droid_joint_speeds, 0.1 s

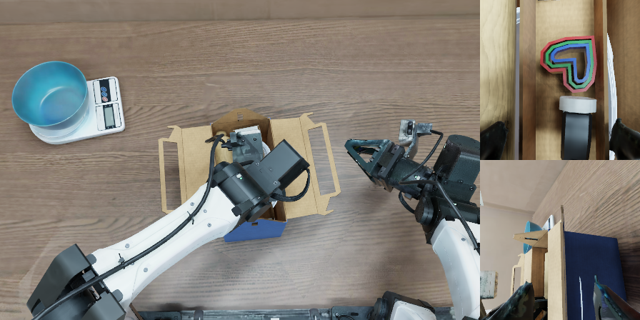R joints -15 70 32 -1 -60 39, 312 -190 190, 62 73 -29, 3 -39 -92, 36. L joints -50 94 70 -47 -19 -55, 275 3 140, 45 -3 -89, 11 -99 9, 64. Camera 26 22 900, 36 0 -93, -2 -100 -1

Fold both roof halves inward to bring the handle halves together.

[0.00, 0.00, 0.00, 0.00, 0.00, 0.00, 0.61, 0.24, -0.19, 0.47, -0.61, 0.11, 0.24, 0.31]
